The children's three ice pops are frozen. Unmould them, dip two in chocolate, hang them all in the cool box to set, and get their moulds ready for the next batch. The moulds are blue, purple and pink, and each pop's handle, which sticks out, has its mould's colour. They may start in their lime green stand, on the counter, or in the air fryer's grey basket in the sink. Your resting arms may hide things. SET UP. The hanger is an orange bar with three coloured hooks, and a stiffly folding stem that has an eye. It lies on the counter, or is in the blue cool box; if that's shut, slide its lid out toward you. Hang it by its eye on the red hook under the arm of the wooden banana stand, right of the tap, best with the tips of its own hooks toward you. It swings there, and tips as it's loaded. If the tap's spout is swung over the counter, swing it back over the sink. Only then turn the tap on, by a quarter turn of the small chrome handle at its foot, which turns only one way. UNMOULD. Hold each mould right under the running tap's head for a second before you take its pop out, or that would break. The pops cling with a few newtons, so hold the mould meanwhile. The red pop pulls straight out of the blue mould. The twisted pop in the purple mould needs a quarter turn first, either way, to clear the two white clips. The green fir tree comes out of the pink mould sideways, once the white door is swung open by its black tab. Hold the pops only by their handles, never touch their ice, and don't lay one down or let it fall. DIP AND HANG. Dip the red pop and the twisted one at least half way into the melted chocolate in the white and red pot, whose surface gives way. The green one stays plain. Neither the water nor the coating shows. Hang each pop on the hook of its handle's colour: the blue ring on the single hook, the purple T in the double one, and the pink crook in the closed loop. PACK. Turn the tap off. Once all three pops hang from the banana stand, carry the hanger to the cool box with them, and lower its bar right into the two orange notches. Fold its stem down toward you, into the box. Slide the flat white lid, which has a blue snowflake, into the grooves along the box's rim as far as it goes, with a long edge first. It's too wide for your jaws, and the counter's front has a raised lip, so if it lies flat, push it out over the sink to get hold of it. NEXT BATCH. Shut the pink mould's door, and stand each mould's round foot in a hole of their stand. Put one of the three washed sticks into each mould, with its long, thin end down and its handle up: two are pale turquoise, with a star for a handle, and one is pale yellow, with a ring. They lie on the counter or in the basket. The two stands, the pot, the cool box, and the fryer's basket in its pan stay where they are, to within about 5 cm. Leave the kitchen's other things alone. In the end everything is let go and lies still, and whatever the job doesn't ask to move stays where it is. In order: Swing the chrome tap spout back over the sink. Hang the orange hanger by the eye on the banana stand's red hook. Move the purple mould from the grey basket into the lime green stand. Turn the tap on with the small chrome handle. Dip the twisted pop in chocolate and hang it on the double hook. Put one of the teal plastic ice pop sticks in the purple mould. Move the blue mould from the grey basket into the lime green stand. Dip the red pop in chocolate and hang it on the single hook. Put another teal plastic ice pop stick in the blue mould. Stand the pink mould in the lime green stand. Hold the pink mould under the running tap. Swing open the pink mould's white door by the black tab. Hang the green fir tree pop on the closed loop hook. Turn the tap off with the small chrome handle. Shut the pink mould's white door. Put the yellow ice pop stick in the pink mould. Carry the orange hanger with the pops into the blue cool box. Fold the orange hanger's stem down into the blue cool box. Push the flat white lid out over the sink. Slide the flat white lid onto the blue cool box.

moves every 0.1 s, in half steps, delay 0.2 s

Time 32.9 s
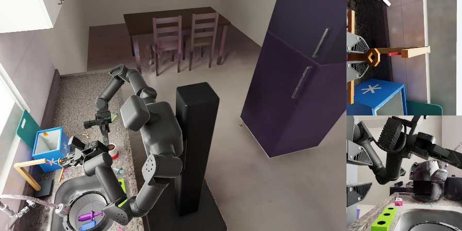C543 R400740447529500404499600500031e425681544 L349735409410542492490499600014e450741354

L492500497498494500490
L492500499500496500490e488490497
L490500495500494500490e487488493
L491502493498494500490
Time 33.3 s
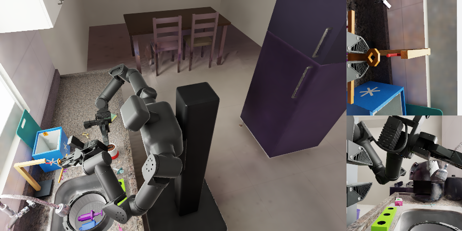C543 R400740447529500404499600500031e425681544 L348735409410542488487499599014e449741355

L492502495498494500490
L494500497
L496500498
L496500498
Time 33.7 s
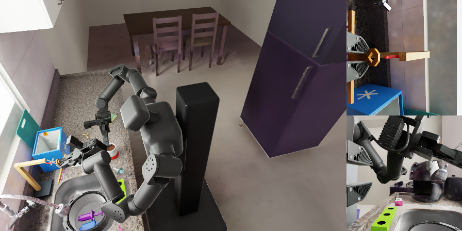C543 R400740447529500404499600500031e425681544 L346735408411542485483500599014e447739355

hold
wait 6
L492500499
L486500499
L484498496
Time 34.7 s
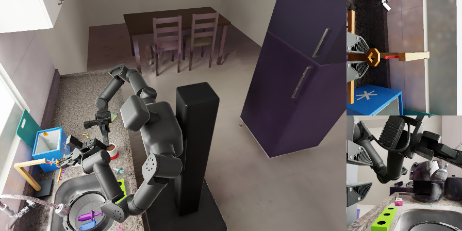C543 R400740447529500404499600500031e425681544 L346735408411542484483500599014e446739355

L484496496502498500490
L488498497
L490498497e487486489
L490500497e486482484
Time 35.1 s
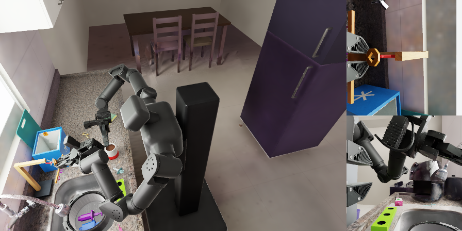C543 R400740447529500404499600500031e425681544 L343735408411542484482499598014e445738356

L489500493
L490502495
L492502495
L492502495
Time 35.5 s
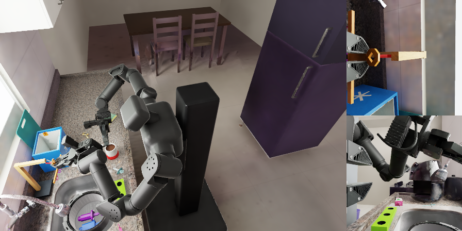C543 R400740447529500404499600500031e425681544 L341735408411542484482499598014e443736354

L492502495
L492502495e489486487
L496500498e490484485
L496502496
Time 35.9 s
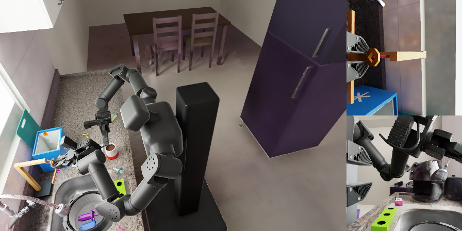C543 R400740447529500404499600500031e425681544 L339735407411542485482499598014e442735354

L496504498
L494506495
L494506495
L494506495
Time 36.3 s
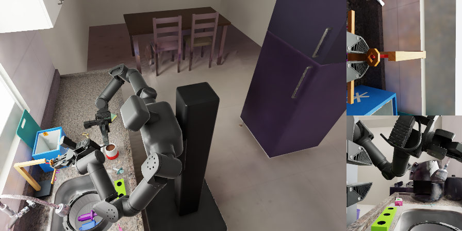C543 R400740447529500404499600500031e425681544 L338735407411542484482499598014e441733352

L496504496e491488489
L496504496e491486487
L498506496
L500506498498498500527
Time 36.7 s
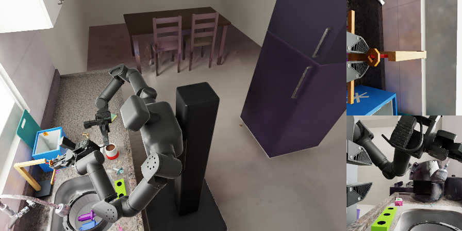C543 R400740447529500404499600500031e425681544 L337736407411542485482499598014e441733351

L500504498498498500527
L500504498500500498523
L500502498500500498509
L500502498
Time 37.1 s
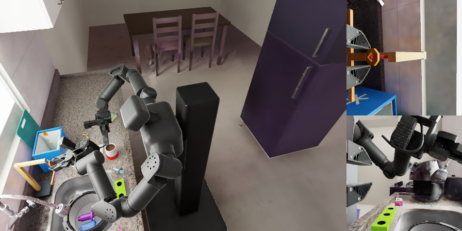C543 R400740447529500404499600500031e425681544 L337736407411542484482499598034e440732351

hold
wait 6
L510496501
L520492504
L523488507
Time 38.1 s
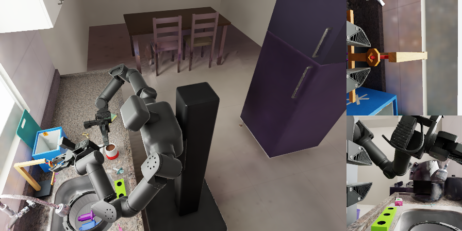C543 R400740447529500404499600500031e425681544 L337736407411542483482500598039e440732351

L520490504
L518490504
L516492504
L514494503e499494488
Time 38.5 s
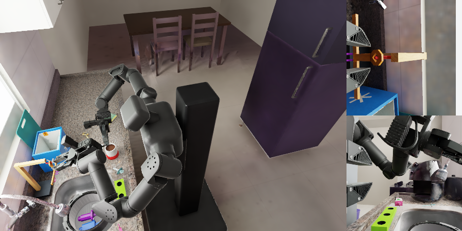C543 R400740447529500404499600500031e425681544 L341734407411543483481500598039e441732350

L512496503e497492488
L510492503
L512492503
L512492503
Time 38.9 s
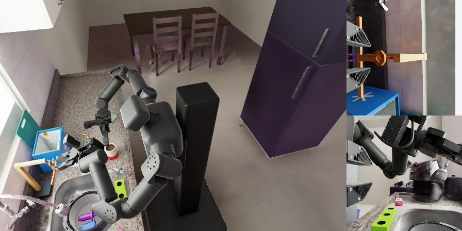C543 R400740447529500404499600500031e425681544 L344734408411543483481500598039e441732349

L510494503
L510496503
L510498503
L508496505e509512509
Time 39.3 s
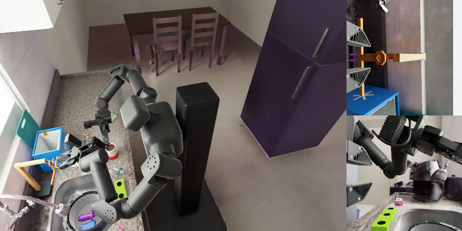C543 R400740447529500404499600500031e425681544 L346732408411542483481500598039e441732349

L508496505e509512509
L508494503e509512509
L508496503e509510509
L508496503e507508507
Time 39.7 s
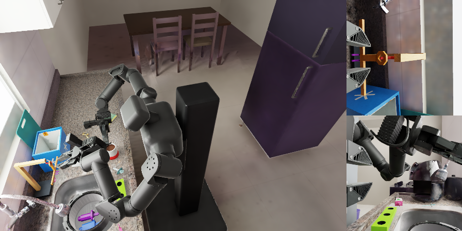C543 R400740447529500404499600500031e425681544 L347732408411542483481500598039e443736353

L508496503e507510509
L508494505e507508509
L508494503e507508509
L508496503e507508507
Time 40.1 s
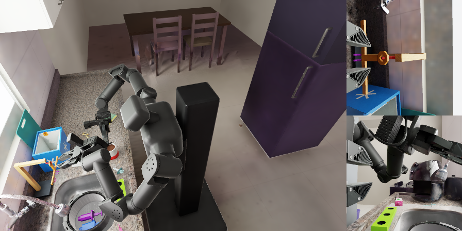C543 R400740447529500404499600500031e425681544 L348731408411543483482500598039e446739356

L506496503e506504503
L504496502
L502496502e499498492
Le497496490
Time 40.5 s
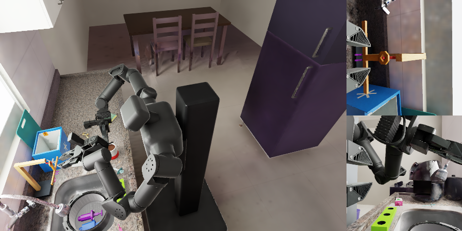C543 R400740447529500404499600500031e425681544 L349731409411543483482500598039e447741359

Le497496490
L502522500500502496500e505502488
L507588495500508482500e512502463
L518674478500512460500e523500432
L538736444502508444500e534494411
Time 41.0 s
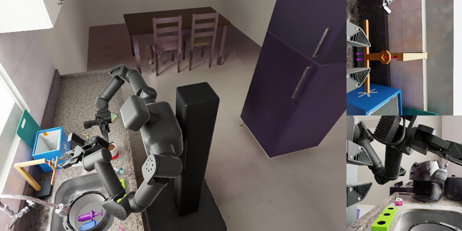C543 R400740447529500404499600500031e425681544 L350734409412545485483499599039e448741357

L563758402505500438500e541486400
L585752366507490436500e547480398
L594716349508480443500e546474408
L585660362507476456500e538476430
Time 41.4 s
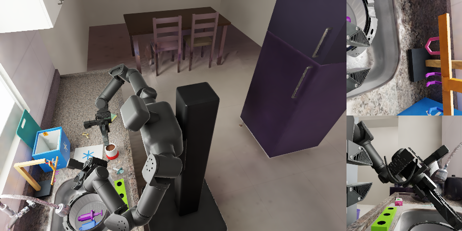C543 R400740447529500404499600500031e425681544 L360781397436576493488499599039e455739341

L556594405503482474500e525482458
L522536460499492490500e508492485
L505506492
hold
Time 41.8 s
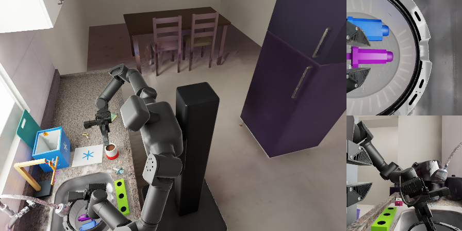C543 R400740447529500404499600500031e425681544 L374809375459591490475500597039e462735328

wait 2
L494510499
L490520499
L490524497500500500500
L492520499
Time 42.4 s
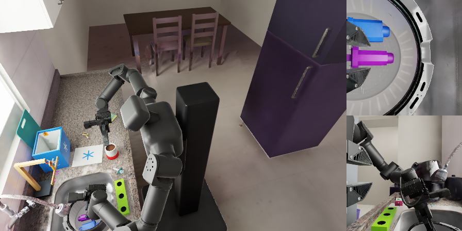C543 R400740447529500404499600500031e425681544 L374810374460591489475500597039e462735328

L492518497502502500500
L492516499
L494514495
L494512499
